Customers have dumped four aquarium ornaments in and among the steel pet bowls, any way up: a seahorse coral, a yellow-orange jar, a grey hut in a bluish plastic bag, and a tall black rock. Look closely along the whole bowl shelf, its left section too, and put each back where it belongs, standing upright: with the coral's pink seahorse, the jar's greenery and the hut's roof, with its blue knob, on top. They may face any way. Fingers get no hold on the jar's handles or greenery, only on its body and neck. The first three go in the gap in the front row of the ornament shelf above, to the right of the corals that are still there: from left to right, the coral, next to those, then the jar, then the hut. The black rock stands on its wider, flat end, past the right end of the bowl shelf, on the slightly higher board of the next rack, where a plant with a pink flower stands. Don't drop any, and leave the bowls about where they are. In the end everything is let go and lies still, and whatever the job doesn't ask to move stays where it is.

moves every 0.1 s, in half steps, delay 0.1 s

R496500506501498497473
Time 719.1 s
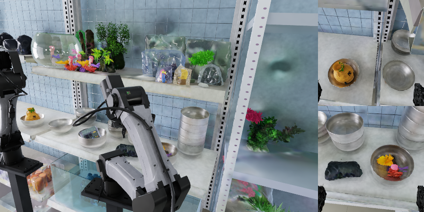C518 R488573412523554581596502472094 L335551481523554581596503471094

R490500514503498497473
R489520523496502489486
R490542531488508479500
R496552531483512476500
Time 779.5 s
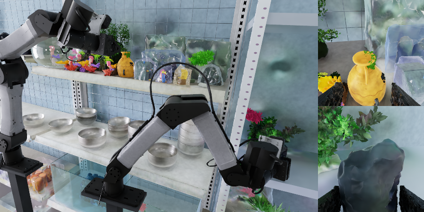C518 R613591400574503568567484428077 L461510439551519584585502448050

R499516498
R499522498501502508500
R499522498501502508500
R496520499501500508500
R491518499500500506500
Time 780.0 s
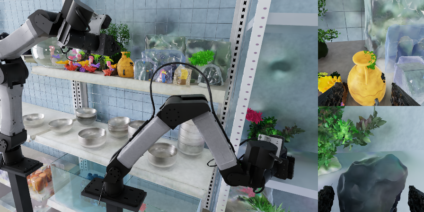C518 R613591400574503568567483428077 L461510439551519584585502448050

R480516490500498506500
R466514482500496506500
R446512473500494506500
R433502456499496504500
R429474445
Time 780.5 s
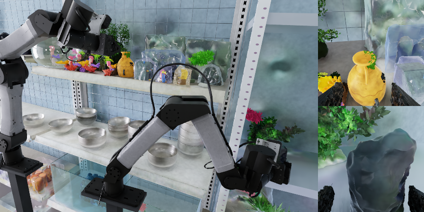C518 R608598397573507568569489428077 L461510439551519584585502448050

R431442444497498492500
R444432456495498487500
R454440466495500487500
R467460484495498491500
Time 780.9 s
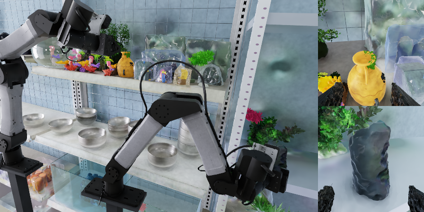C518 R600593388574506566567489426077 L461510439551519584585502448050

R475472496495496493500
R481474500495496493500
R483474500495496493500
R483474500495498493500
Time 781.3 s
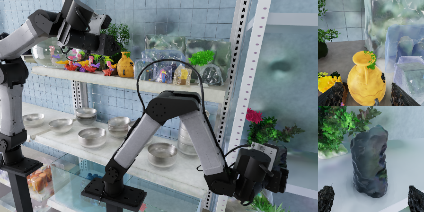C518 R600593387574506567567490427077 L461510439551519584585502448050

R483474500495498493500
R487478498495498493500
R491486499
R496498499
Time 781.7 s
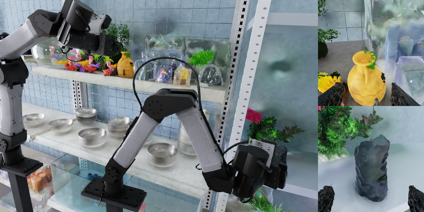C518 R598589387573504568567485428078 L461510439551519584585502448050

R498504501
R500504500
hold
hold
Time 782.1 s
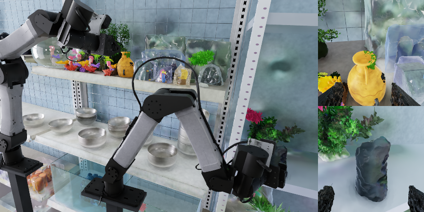C518 R598589387573505568568485428078 L461510439551519584585502448050

hold
hold
hold
hold
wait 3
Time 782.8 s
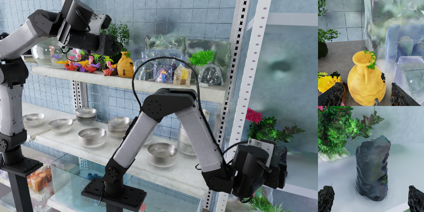C518 R598589387573505568568485428078 L461510439551519584585502448050

hold
hold
hold
hold
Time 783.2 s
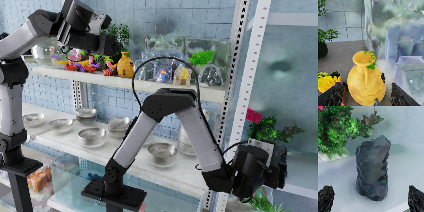C518 R598589387573505568568485428078 L461510439551519584585502448050

done
